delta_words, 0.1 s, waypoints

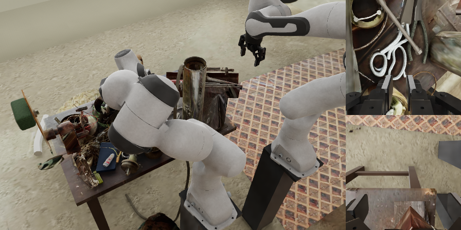R 343 840 1135, 2 100 2, 52 1 -85, 85. L -91 987 946, 32 94 -4, 93 -33 -15, 16. Camera 1150, -1 73 68, 100 1 0

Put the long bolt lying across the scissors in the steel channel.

L right 19 down 93 away 21 tipnear 8 ccw 29 tipright 2 close 1
